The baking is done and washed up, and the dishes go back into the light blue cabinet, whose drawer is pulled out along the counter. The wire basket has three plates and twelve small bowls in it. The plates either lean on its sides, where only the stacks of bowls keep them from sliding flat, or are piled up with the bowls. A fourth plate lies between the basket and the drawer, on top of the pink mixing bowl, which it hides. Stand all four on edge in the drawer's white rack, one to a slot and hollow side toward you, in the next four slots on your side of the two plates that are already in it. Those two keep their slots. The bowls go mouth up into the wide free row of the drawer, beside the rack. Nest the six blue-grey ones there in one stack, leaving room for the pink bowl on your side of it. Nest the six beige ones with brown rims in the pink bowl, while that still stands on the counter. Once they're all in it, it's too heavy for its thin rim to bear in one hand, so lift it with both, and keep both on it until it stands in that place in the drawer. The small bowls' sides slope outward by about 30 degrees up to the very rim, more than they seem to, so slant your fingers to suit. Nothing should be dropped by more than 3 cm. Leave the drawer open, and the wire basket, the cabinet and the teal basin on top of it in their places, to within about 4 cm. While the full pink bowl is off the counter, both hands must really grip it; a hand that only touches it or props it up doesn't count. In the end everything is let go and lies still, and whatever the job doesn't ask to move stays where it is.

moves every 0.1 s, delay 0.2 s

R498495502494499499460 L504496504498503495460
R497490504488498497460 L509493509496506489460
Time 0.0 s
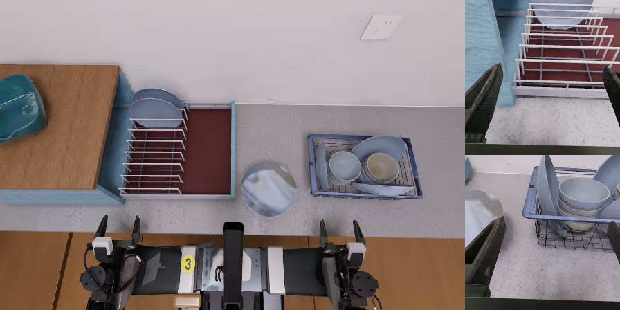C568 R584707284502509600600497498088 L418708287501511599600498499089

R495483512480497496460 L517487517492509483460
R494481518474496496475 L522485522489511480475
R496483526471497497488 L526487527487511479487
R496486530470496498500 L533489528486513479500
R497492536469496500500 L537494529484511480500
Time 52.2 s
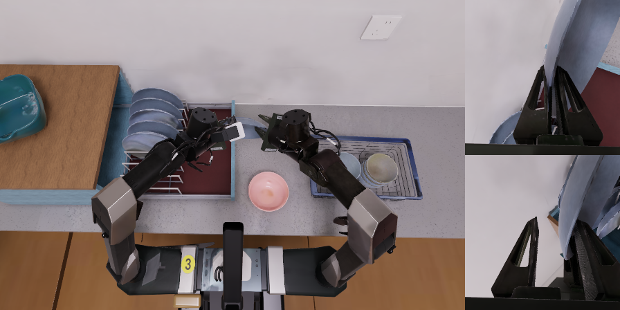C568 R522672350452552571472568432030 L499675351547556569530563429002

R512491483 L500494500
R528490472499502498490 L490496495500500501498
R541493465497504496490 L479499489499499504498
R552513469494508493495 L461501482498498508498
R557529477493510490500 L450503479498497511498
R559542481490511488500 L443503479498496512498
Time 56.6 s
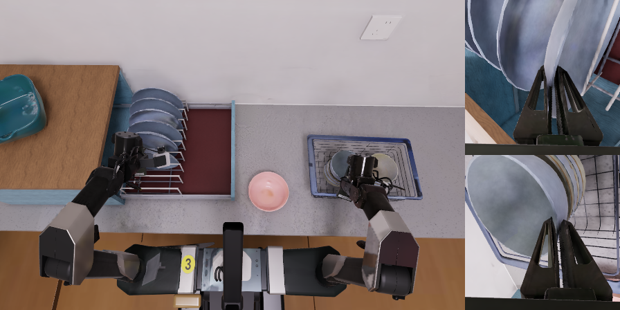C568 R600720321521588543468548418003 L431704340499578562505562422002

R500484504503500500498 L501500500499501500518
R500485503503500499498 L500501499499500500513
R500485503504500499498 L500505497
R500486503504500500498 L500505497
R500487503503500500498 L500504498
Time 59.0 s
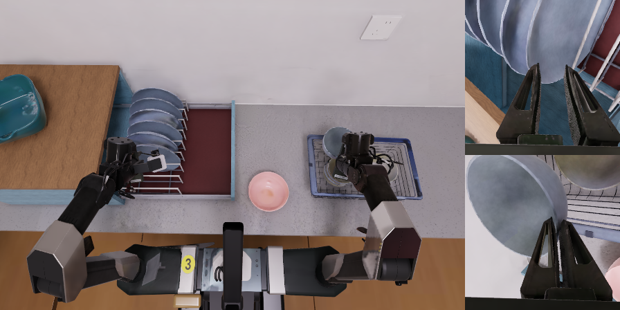C568 R589704337514584552479554419003 L432696331504578562521560423019

R443507539499486501498 L508495483503487479500
R440510534499486501498 L507494484504487479500
R439512530499486501498 L507494483504488479500
R437515524499487501498 L507494483503488480500
R435517521499487500498 L508494483503487480500
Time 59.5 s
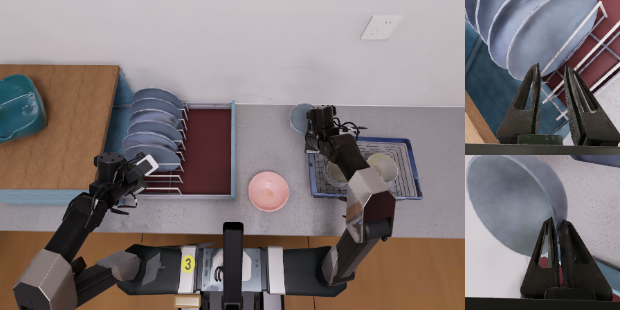C568 R564703357501583556497556418003 L435692322516572568561547436019

R433520515499487500498 L508494484504487479500
R432521511499487500498 L508494484504488479500
R432523504499487501498 L507494483504488480500
R433524501500487501498 L508494483504488480500
R433526496500488501498 L507495486503491484500
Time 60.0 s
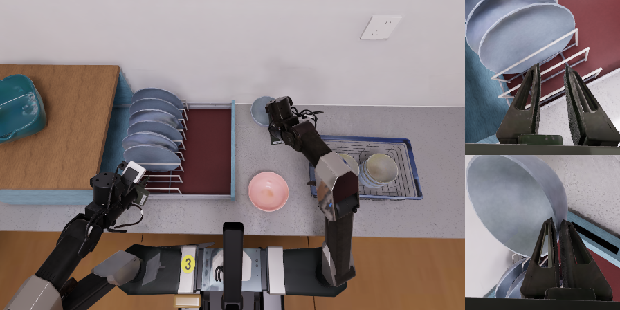C568 R534707367487581557512558420003 L438690315523562575588519457019

R433525494500488501498 L506496489503494488500
R434527488500488500498 L504497494502497494500
R435529484500488500498 L503498497
R447526483499490500498 L501498499
R460521486499493500498 L500498500
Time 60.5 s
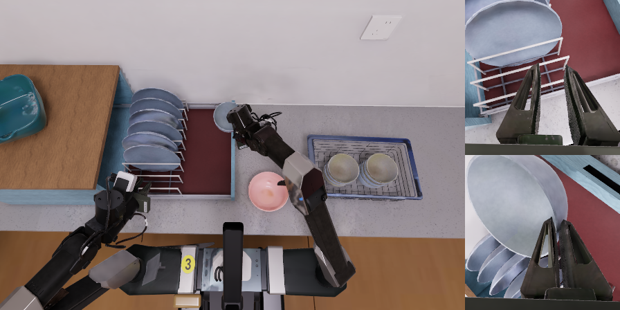C568 R503716365474579555526561425003 L440689310525555579595500470019

R480513493500496500498 L500498500
R494507498 L500498500
R501503500
hold
hold
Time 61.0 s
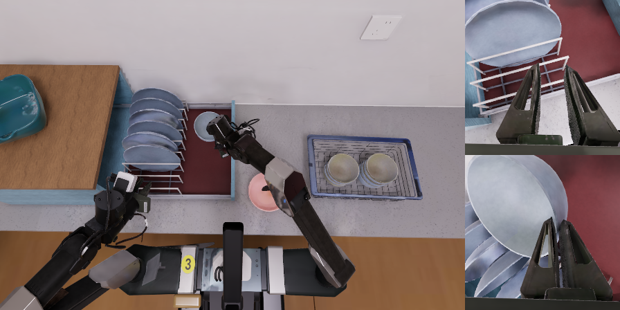C568 R489722361469579553532561427003 L440689310525555579595500470019

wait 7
R500508500498501499498
R501516501497501498498
R502528501495501496498
R503538500494501495498
R502536500494501496498
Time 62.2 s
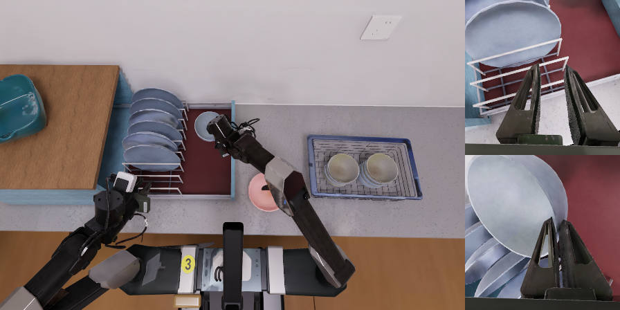C568 R489723361469579553532561427003 L440689310525555580595500470019

R501531499495500496498
R501518499497500497498
R500509499
R500504499499500500514
R500503499499500500510
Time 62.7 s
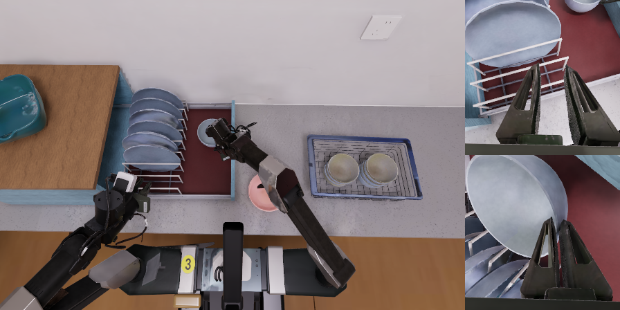C568 R490735361475584547534554423003 L440689310525555580595500470019

R501504498499500499506
R502507497
R501507498
R501506498
R500504499
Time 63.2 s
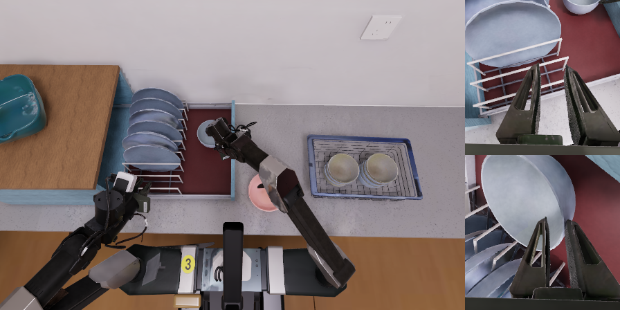C568 R490734362474584548534555423013 L440689310525555580595500470019

R500503499
R500502500
hold
hold
hold
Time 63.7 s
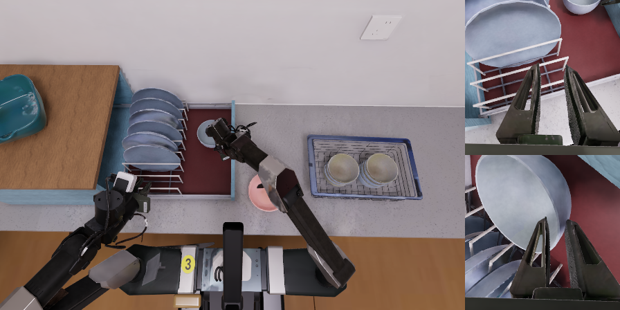C568 R490735362475584548534554423013 L440689310525555580595500470019

R500491499501500501507
R501481498502500502507
R510467495504502504500
R520455493505505505500
R542459488503510503500
R560468486502513502500
R572478483501515501500
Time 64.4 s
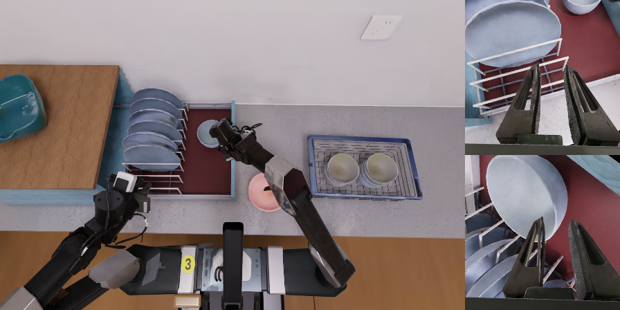C568 R495728359475583550530556423019 L440689310525555580595500470019

R573480482501516501500
R572480482501516501500
R571482482501516500500
R571484483500516500500
R571486482500516501500
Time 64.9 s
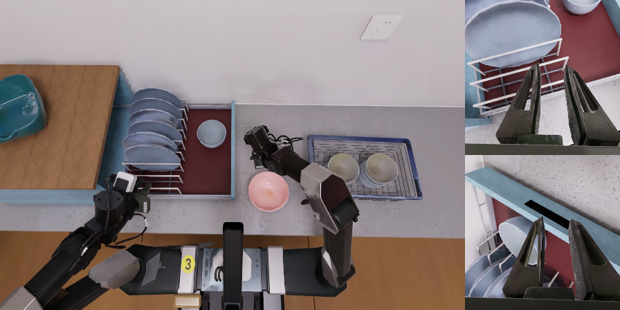C568 R528722349488584553510554417019 L440689310525555580595500470019

R572487482501517501500
R571488482501517500500
R571490482501516500500
R571492481501516500500
R572493481501517500500
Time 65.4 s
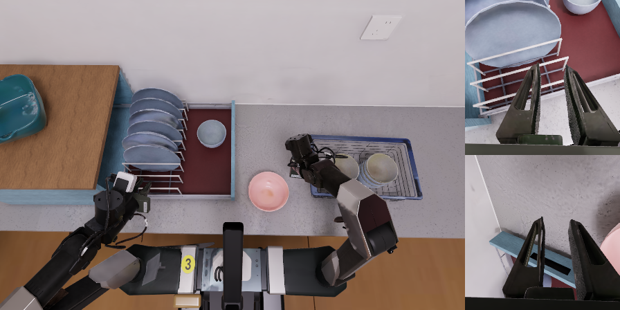C568 R561719340504585552488552416019 L440689310525555580595500470019

R572494482501517500500
R573495481500518500500
R573497480500518499500
R573499480500518499500
R572500479500518499500
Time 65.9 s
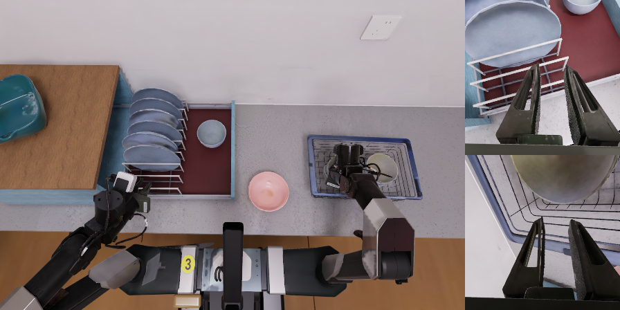C568 R594718330517586548467551420019 L440689310525555580595500470019

R570503482500518499500
R567508484499517499500
R544514493499511500500
R523517501499505500500
R507511503
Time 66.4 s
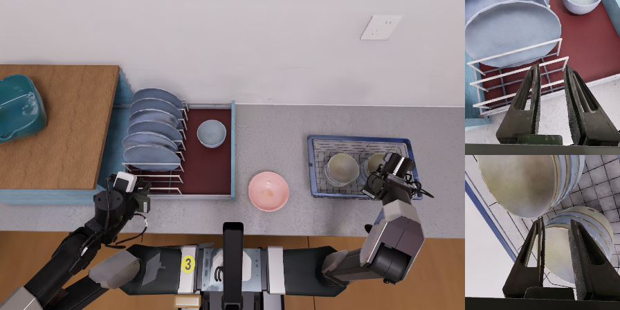C568 R623719322529586541450551430019 L440689310525555580595500470019

R502506500
hold
hold
hold
R502506501501500500500
R504513502502500500500
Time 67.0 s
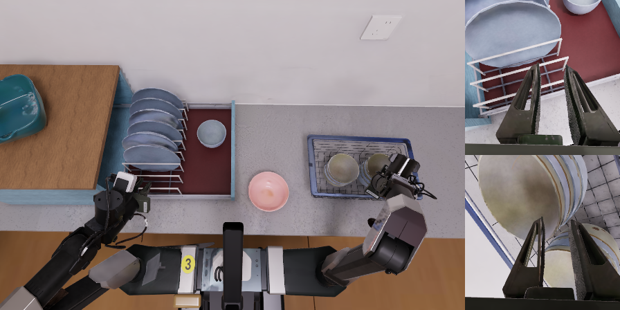C568 R629723322531586540447550432019 L440689310525555580595500470019

R504513501501500500493
R502509500499500500493
R501503501500500500483
R500501501500500500487
R500499500
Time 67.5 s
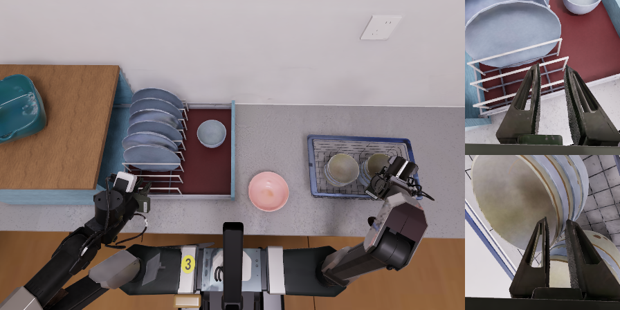C568 R630727323531586541447552432008 L440689310525555580595500470019

R499498499
R500489500
R500481500
R500467501
R501455503
R503455505504500497497
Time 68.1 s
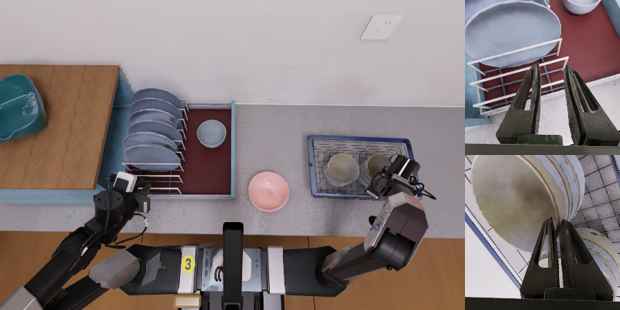C568 R629725321529588538446548431004 L440689310525555580595500470019

R503463505504500497497
R502478502503500498497
R502488502503500499497
R501492502
R501493502
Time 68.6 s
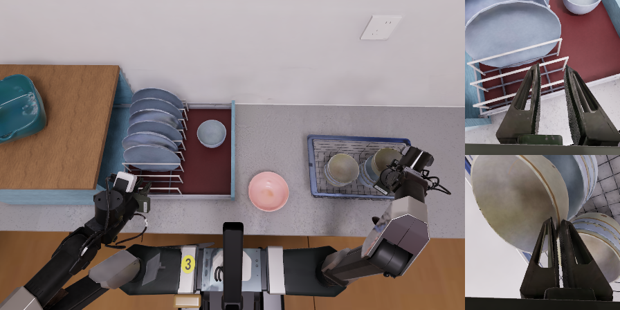C568 R630712322530587539447549431004 L440689310525555580595500470019

R501493502
R501494502
R501495502
R501496501
R501497501
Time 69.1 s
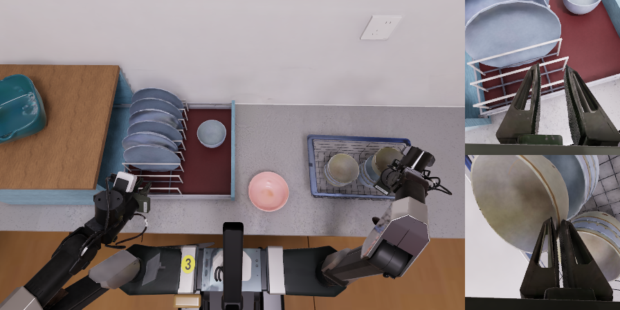C568 R630711322530587540447550432004 L440689310525555580595500470019

hold
hold
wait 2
R487495497500495499497
R473490494500489499497
R451484489500482500497
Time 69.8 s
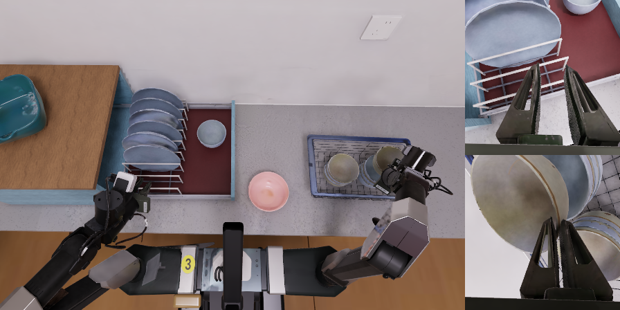C568 R630710322531586541447551432004 L440689310525555580595500470019

R438482487500477500497
R431484485500474500497
R430487484501474500497
R429494483501474500497
R429499483500473500497
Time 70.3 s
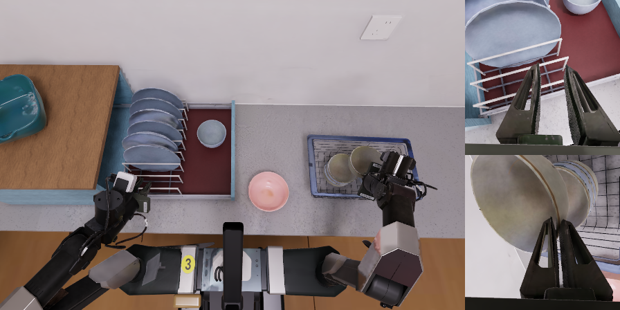C568 R606704318517586548472551419004 L440689310525555580595500470019

R428507483499472500497
R429513483499472500497
R430520482499472500497
R432525482499473500497
R434530482498473499497
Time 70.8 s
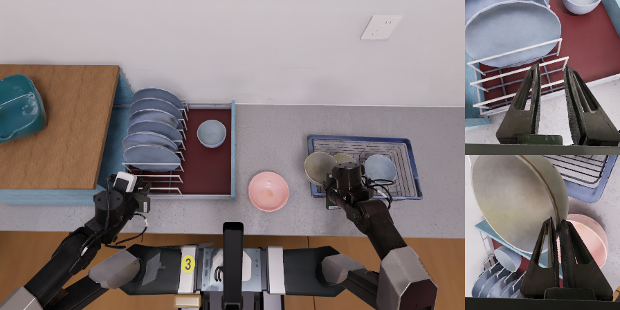C568 R573705312496586552507552415004 L440689310525555580595500470019

R436535482498474498497
R449533484497480498497
R462528486497485498497
R481517492498492498497
R493509496499496498497
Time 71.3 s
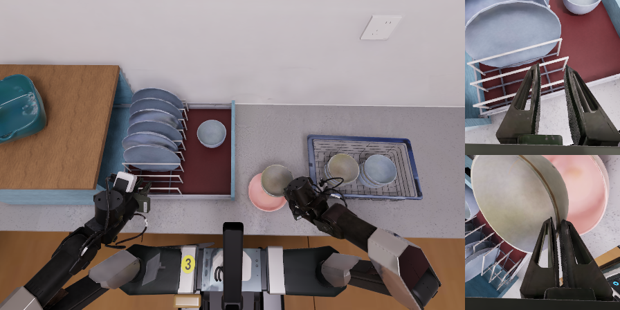C568 R545717306477585547538552424004 L440689310525555580595500470019

R499505498
R500504499
R500503498
R500503498
R500503499
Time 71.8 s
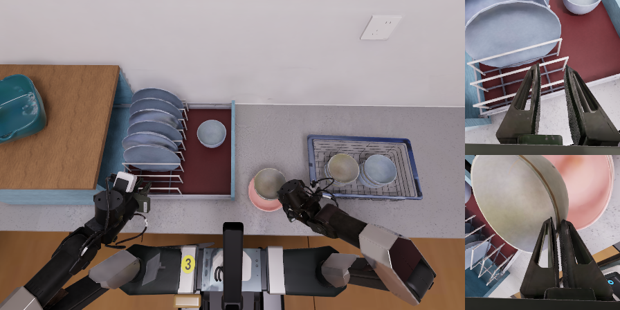C568 R542720305475586545542552425004 L440689310525555580595500470019

R500502499
hold
hold
hold
hold
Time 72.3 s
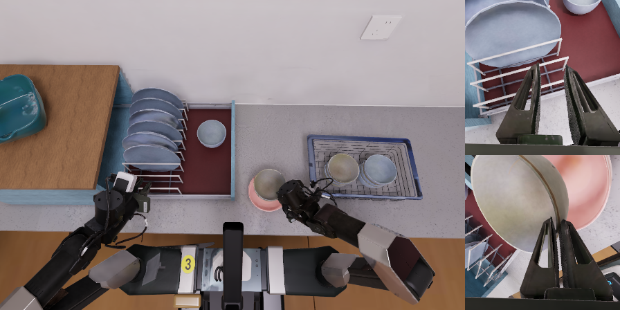C568 R542720305476586545543551425004 L440689310525555580595500470019

R500509500
R500519500
R501532500499501501497
R501542500
R503540500
R503534499
R502519499
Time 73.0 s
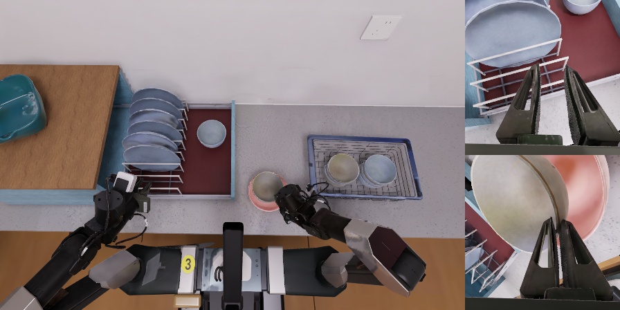C568 R541730306474585546541553426004 L440689310525555580595500470019

R501508500
R500501501500500501514
R500500501501500501509
R502501500500500500506
R502501499
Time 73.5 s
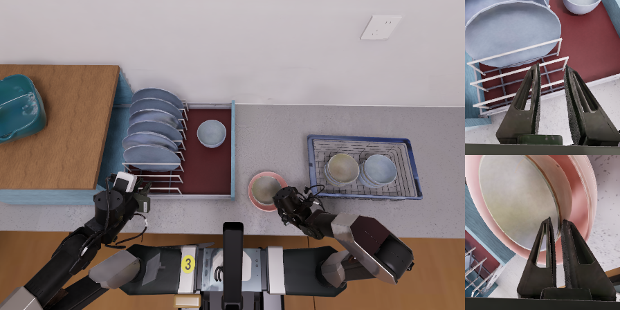C568 R541738306475585545541552425010 L440689310525555580595500470019

R502501499
hold
hold
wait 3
R502489497
R504477494
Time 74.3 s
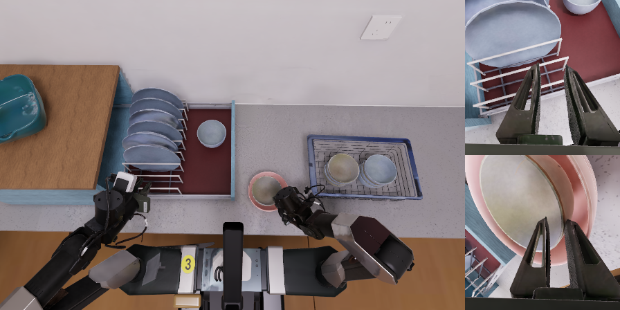C568 R542738306475585545541552425013 L440689310525555580595500470019

R514462497501505502507
R525454498502509502507
R545460507503517502500
R558468515503524502500
R567478518501528501500
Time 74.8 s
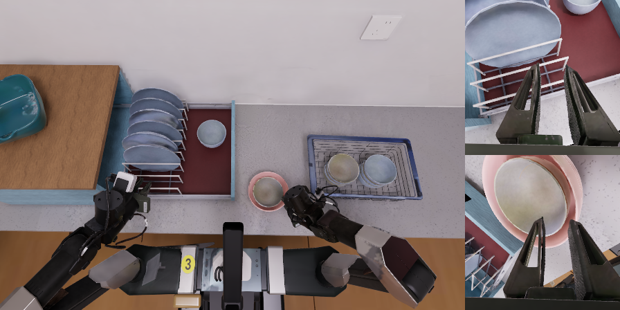C568 R550726303479587545536550421019 L440689310525555580595500470019

R569482519501529500500
R572488518501530499500
R573492517500530499500
R574498516499531499500
R573503517499531500500
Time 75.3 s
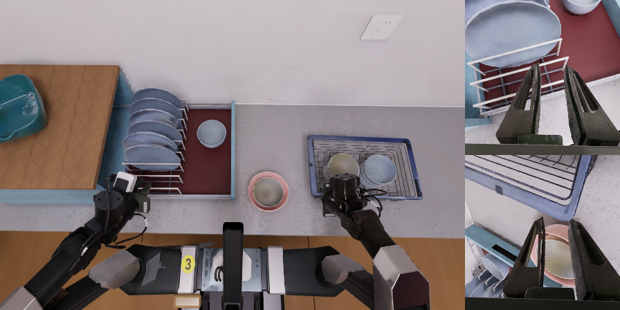C568 R581717310499586551500551414019 L440689310525555580595500470019

R572510516498530500500
R572514516498529500500
R568520515497526501500
R562525515497523501500
R541526511497515501500
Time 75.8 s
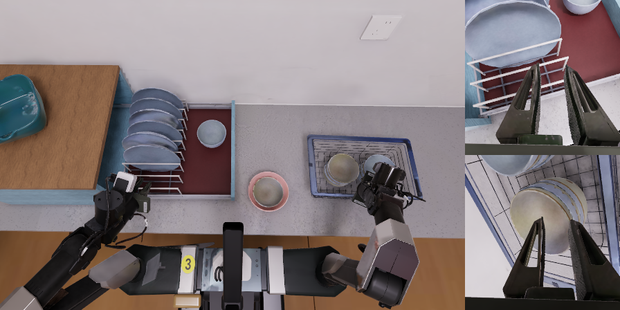C568 R614718317524585546460552425019 L440689310525555580595500470019

R520524508497506501500
R506515504
R502508501
R501504500
R501503500
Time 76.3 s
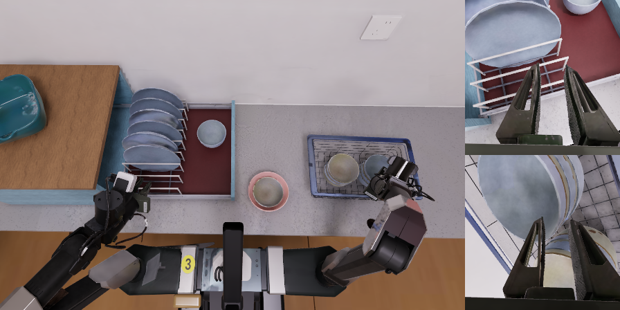C568 R628726321531586540448551431019 L440689310525555580595500470019

R501503500
R501503500
hold
hold
hold
hold
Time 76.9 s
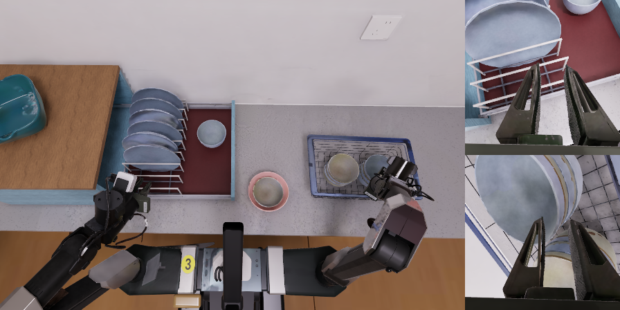C568 R629726321530587540448550431019 L440689310525555580595500470019

R502505501
R504511503
R504511502499500501493
R502508501499500501493
R501502501500500501484
R499499500500500500487
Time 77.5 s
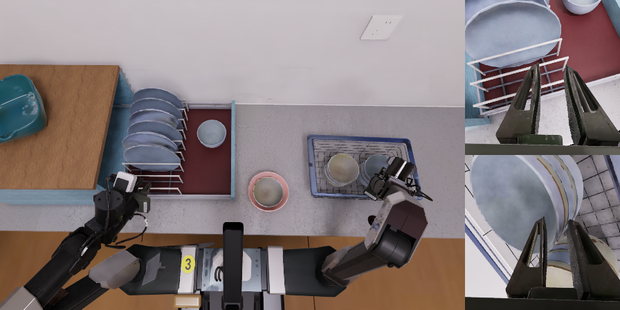C568 R630729322531587539447550432015 L440689310525555580595500470019

hold
R498499500
R499489500
R499480500
R499466501
R501454503
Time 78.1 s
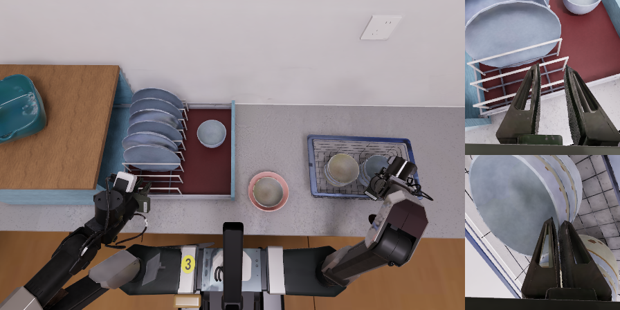C568 R630729321530588538446548431002 L440689310525555580595500470019

R502455505504499498499
R503463505504499498499
R501479503503499498499
R501488503503500498499
R501493503
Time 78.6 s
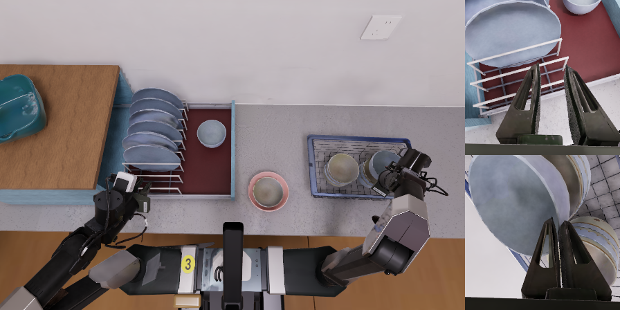C568 R630715321529589536446546430002 L440689310525555580595500470019

R500493503
R500493503
R500494503
R500495502
R501496502
R501498501
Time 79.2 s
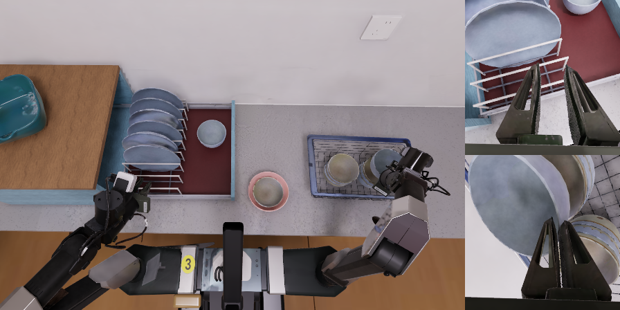C568 R630714321530588538446548431002 L440689310525555580595500470019

hold
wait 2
R486494504500496500499
R472488507501493500499
R452480513502488500499
R440476516503485500499
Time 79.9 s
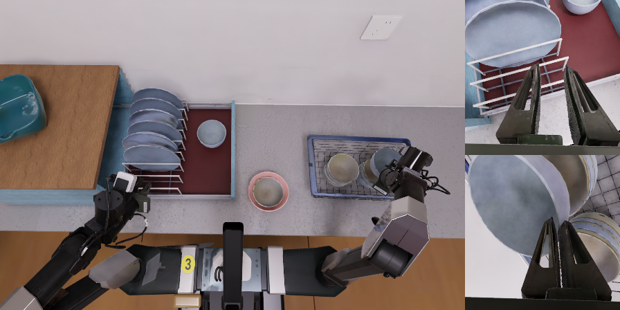C568 R627712322529587539448549430002 L440689310525555580595500470019

R431477519503483500499
R430479519503482500499
R428483519503481500499
R428485518502482500499
R427491518501482500499
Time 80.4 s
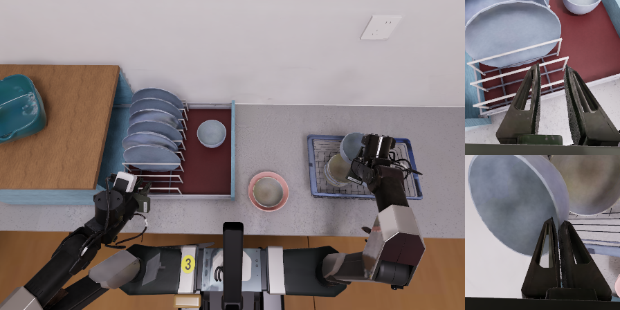C568 R599702331519585549465552422002 L440689310525555580595500470019

R427496519501482500499
R426502518500482500499
R426506518500482499499
R426511518500482499499
R427514518501482499499
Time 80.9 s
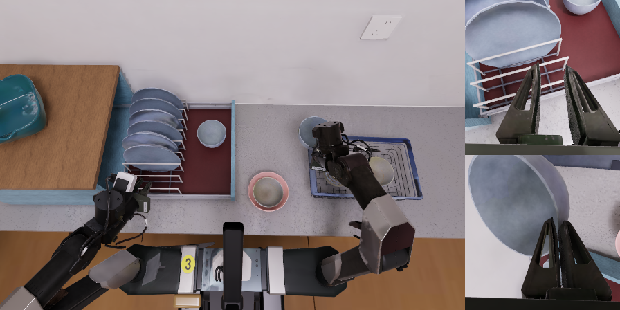C568 R567696341505582557487557419002 L440689310525555580595500470019

R428518518501483499499
R429521517501484499499
R430526517501484498499
R430529517501484498499
R431533517500484499499
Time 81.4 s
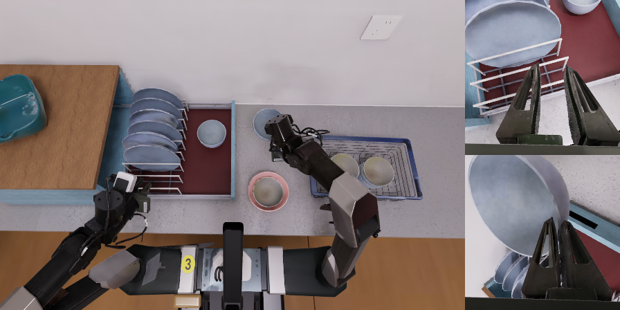C568 R537700349490580559507560420002 L440689310525555580595500470019

R432536516500484499499
R433539516500485498499
R433541515501486498499
R449550510498489497499
R465559505496492496499
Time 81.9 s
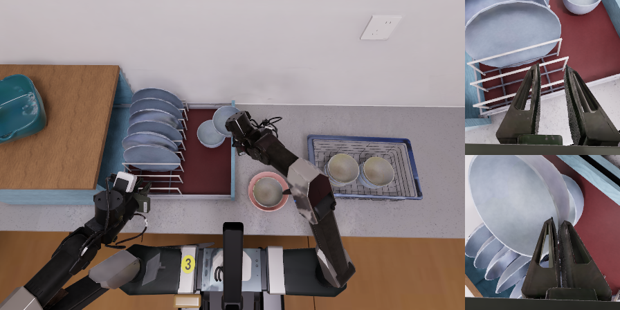C568 R502711360474577558529564429002 L440689310525555580595500470019

R485556501494496494499
R495547500495499495499
R498526499497499497499
R499510500
R500502500500500500514
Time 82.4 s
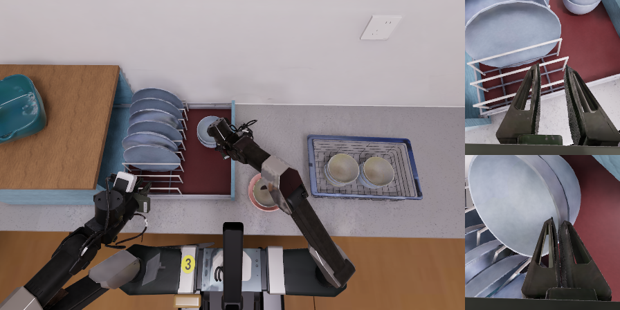C568 R491731362473581552539558429002 L440689310525555580595500470019

R500501500500500500511
R501502499499500499507
R502506498
R501506498
R501506498
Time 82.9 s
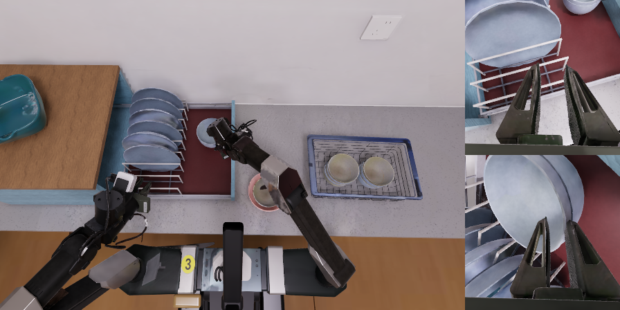C568 R490731363472581552539559429013 L440689310525555580595500470019

R501505499
R501503499
R500502500
hold
hold
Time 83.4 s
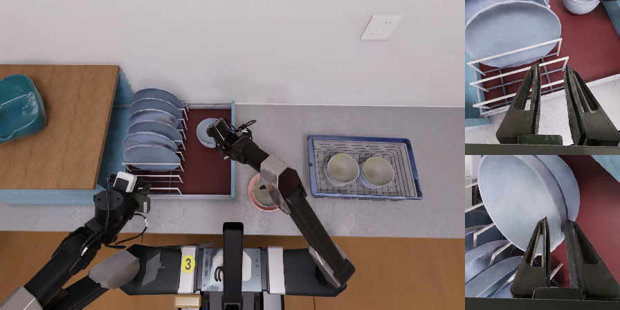C568 R490733363473582551539558429013 L440689310525555580595500470019

hold
hold
R501490499501500501507
R501481498501500502507
R508466500502502502500
R515454503503504503500
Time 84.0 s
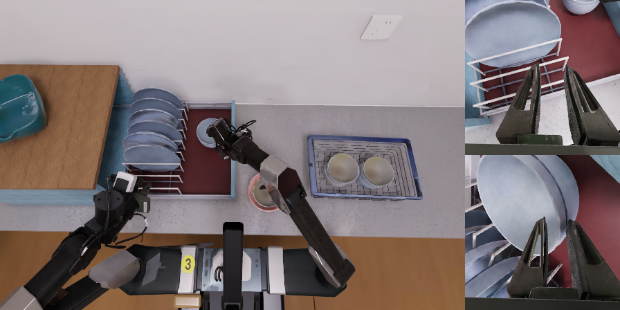C568 R490732362473582551539558428017 L440689310525555580595500470019

R536458509502510503500
R557468514500516501500
R571477514498519500500
R571479509499519500500
R571480502499519500500
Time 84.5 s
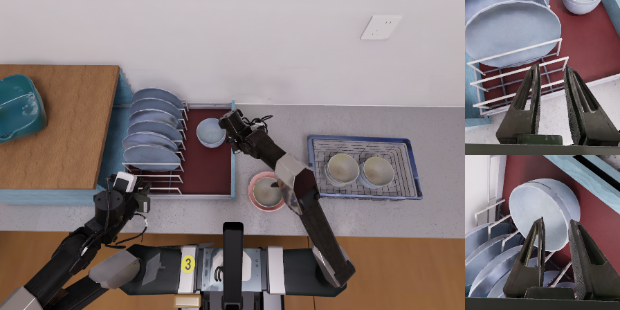C568 R505720364479582553528557423019 L440689310525555580595500470019

R570480497499519501500
R570483492500519501500
R570485488500519500500
R569489480500519500500
R567491477501519500500
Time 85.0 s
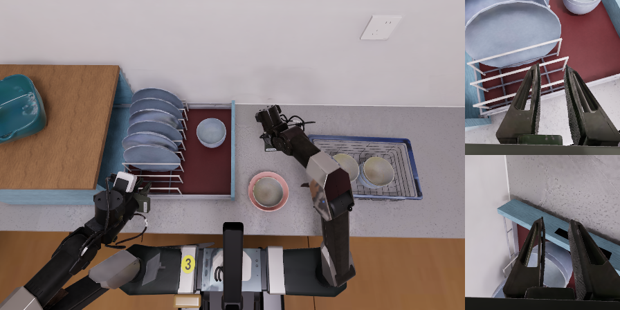C568 R538715362497585553502553415019 L440689310525555580595500470019

R564495470500519500500
R562497467500519501500
R559500462501519501500
R557502459501519500500
R552506454501518500500
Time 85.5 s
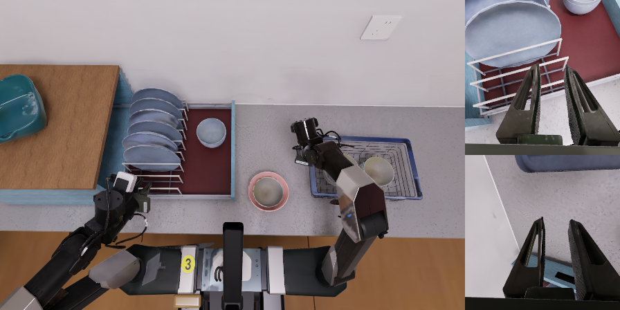C568 R568716348514586548475550417019 L440689310525555580595500470019

R549508453501519500500
R544513454501518500500
R539517457501516499500
R526517476501510499500
R514514494501504500500
